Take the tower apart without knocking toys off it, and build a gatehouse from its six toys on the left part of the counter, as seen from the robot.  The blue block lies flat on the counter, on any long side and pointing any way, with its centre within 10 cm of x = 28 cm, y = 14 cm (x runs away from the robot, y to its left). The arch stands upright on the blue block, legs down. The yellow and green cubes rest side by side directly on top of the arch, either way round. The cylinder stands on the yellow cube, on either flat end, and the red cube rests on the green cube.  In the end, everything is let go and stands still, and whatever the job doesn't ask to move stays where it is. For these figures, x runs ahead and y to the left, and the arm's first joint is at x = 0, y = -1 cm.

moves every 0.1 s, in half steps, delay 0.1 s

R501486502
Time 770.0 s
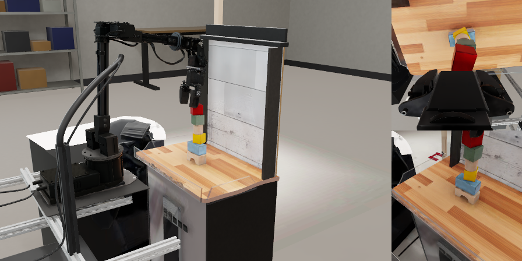C518 R497574528487598488451505587056

R504470507
R516466505510510491493
R530468503516522483493
R530484503516524483500
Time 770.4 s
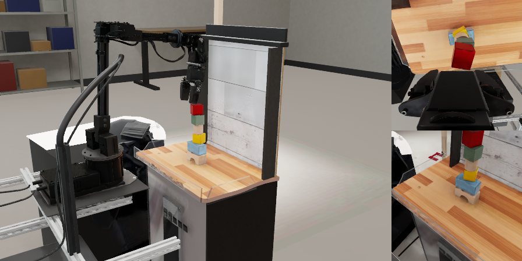C518 R497571528488598488454505589051

R528494502516522483500
R521500502511518488500
R515502500508512491500
R512510498504506492500
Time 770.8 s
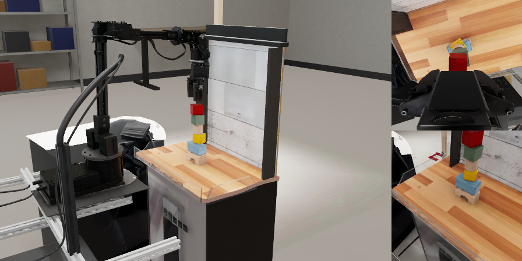C518 R502570529496600496468503595050

R510512499505504494500
R509506501505502494500
R507500502505502496500
R507496502
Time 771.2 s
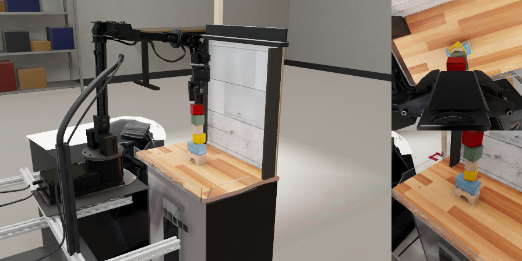C518 R502572529498600496469503595050

R506496500
R507498502
R507498502
hold
hold
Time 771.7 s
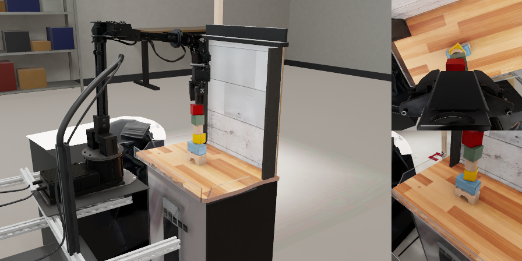C518 R503572529499600497470502595050

hold
hold
hold
R500508500500502500500
R499516498
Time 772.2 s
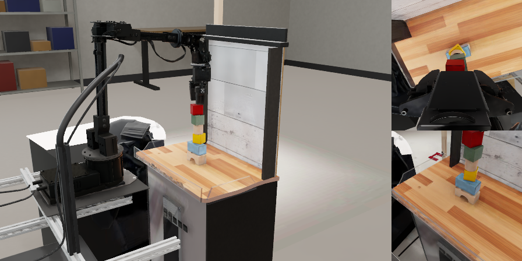C518 R503572529500600498470502596050

R494528502
R490538509497500503500
R490532509497498503495
R495526504499498503495
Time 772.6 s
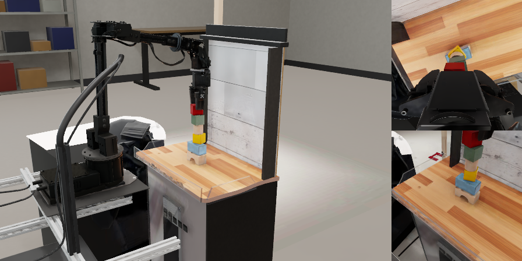C518 R503576528501600499472502596047

R495516504498498501460
R497508503498498501460
R497504505498498501470
R495504506499500503473
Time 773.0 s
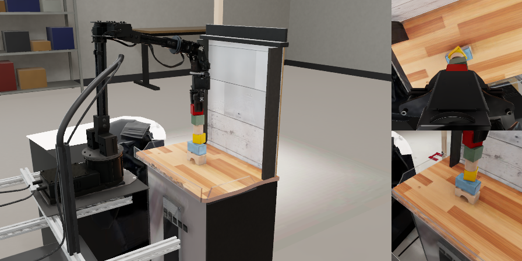C518 R503578528501600499472502596028

R495504504499500503473
R495504504498498501473
R497482505500498500490
R497458505
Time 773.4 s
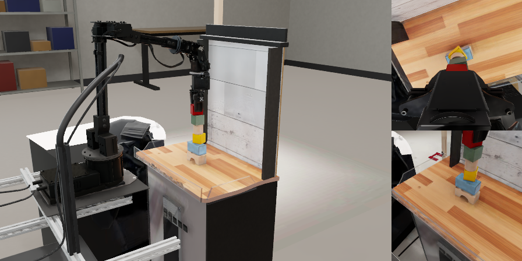C518 R503578529501600498472502596028

R506456492502494499490
R519458479503492497490
R525480465499480498490
R531500459499472498490
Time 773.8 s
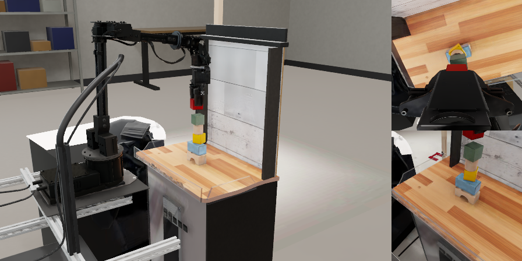C518 R504573528499600497465502594028

R529516459501470502490
R529524459499470503490
R529528459499472503490
R526526463500472500490
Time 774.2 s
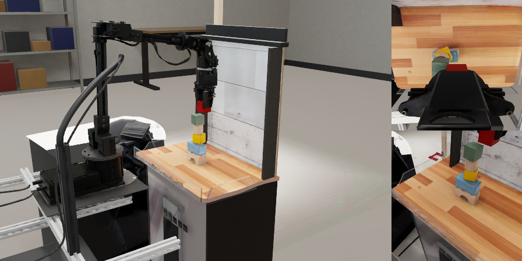C518 R509575521500600498443501582028

R525530465500470500490
R523530466499470503490
R520534469499470503490
R518538471500470500490
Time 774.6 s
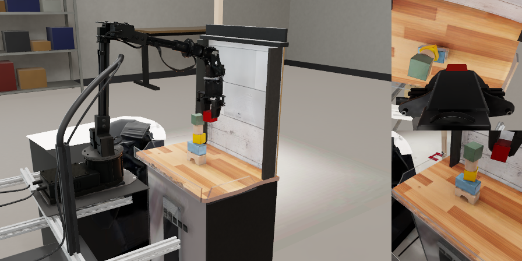C518 R513580516500600498425501566028

R516540476500468500490
R512542479501468502490
R507544483501470502490
R506544486500470500490
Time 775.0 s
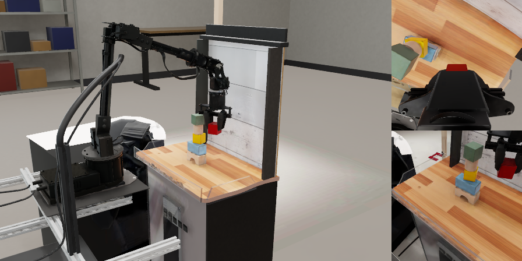C518 R516589513500600498411501545028

R505544488498468501490
R501544491499468503490
R500546492499468503490
R501546491500468500490
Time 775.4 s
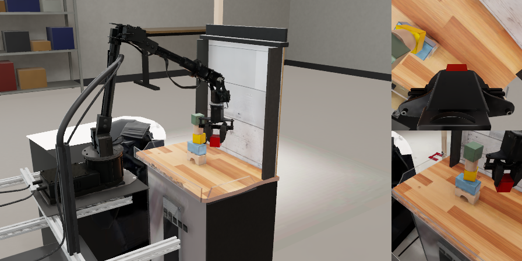C518 R517598512500600498402501522028

R500546492501468502490
R500544492499470503490
R500528494501484502490
R500524494501488502490
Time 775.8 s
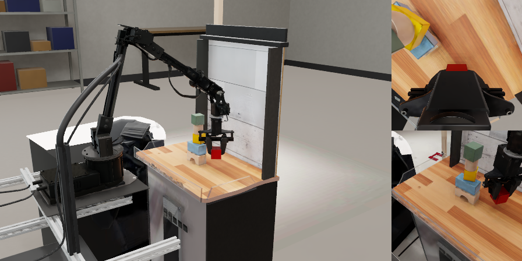C518 R517606511500600498400500500028

R502524493500486500490
R500526494500488500490
R500520494501492502490
R499514496
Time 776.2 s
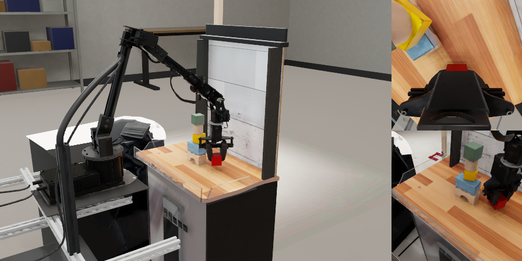C518 R517611511500600497401500490028

R500514500500498500490
R498514501
R499514503
R499514503500498500490
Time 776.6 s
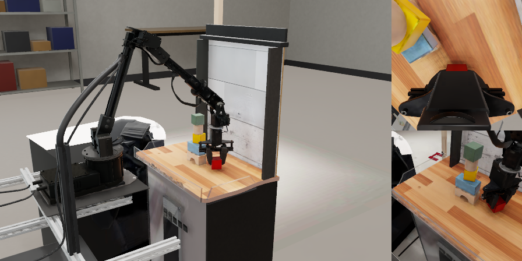C518 R517613511501600497401500489028

R498508501
R497504499
R497504499
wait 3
R508494504501498497514
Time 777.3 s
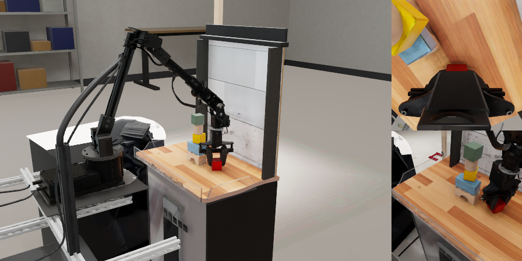C518 R517614511501600498401501489028

R514486506502498493513
R508474506503498495519
R501462502500498500510
R500438500500494500505
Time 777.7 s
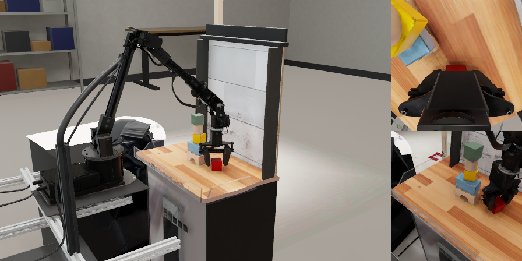C518 R517614511501600498401501489046

R503416501500490500500
R508394506503486495500
R506386506503480495500
R502382506503478495500
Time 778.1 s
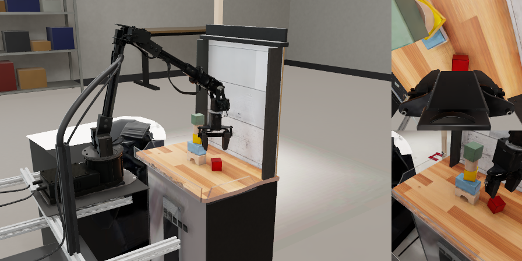C518 R516599511498600497402498482049

R498384507501480496500
R484400524501480496500
R472418538501478496500
R459446550501478496500
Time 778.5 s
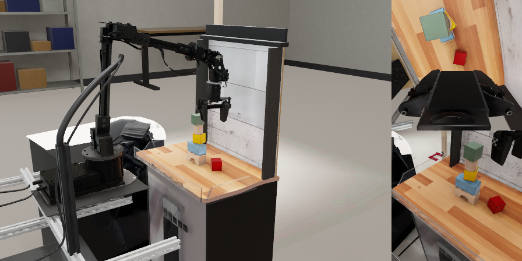C518 R513579516499600497406498467049

R459466550501482496500
R464476545499484498500
R478484524499492498500
R484494516499494498500
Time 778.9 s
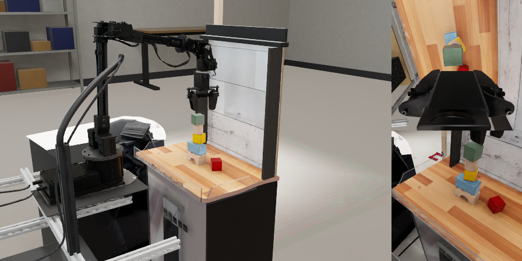C518 R506576524500600498410499456049

R483500514499494498500
R482504516499492498500
R487502510
R493504504
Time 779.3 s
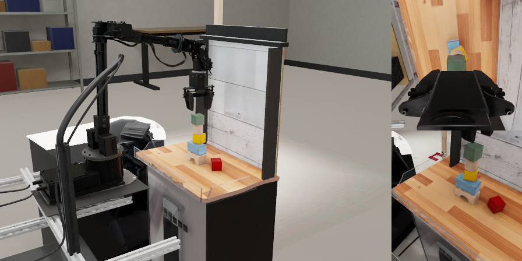C518 R504577527500600498412499452049

R498506501500502500500
R498506501
R499508503501502502500
R499508503
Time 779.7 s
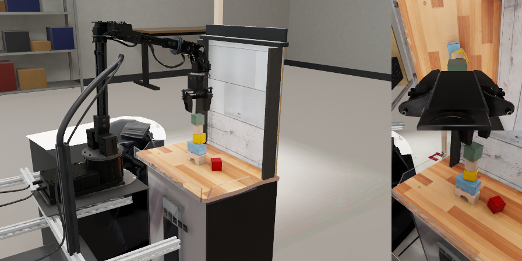C518 R503578527501600498412499452049

R500506500
hold
hold
hold
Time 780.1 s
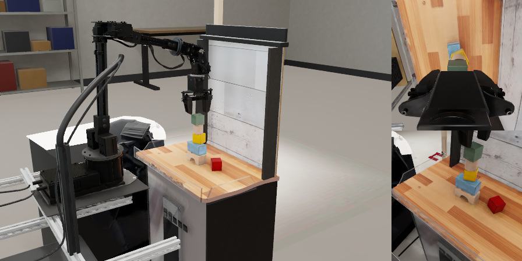C518 R503579527501600498412500452049

hold
hold
R500508500
R500516500501502502500
R500524500
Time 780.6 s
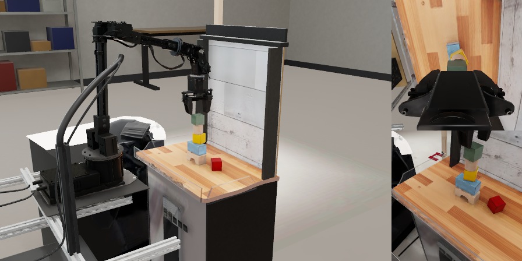C518 R503581528501600498412500452049

R500530500
R497526499501502502496
R497522499
R500512500501502502460
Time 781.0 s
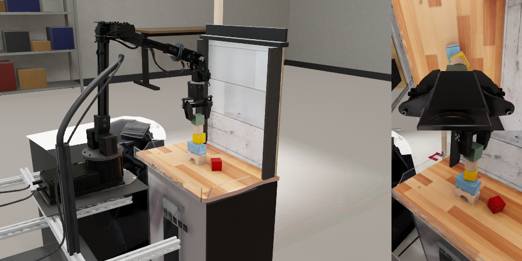C518 R503585528501600498412500452046

R500506500501502502460
R500502500500500500470
R500502500500500500472
R500502500501502502472
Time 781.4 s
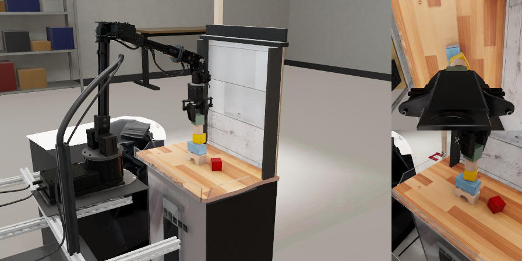C518 R503586528500600499412500453029

R500502500501502502472
R501478502502500499490
R503456501503500497490
R495462485502504499490
R492478469500508500490
R483496451502516499490
R475514434502524499490
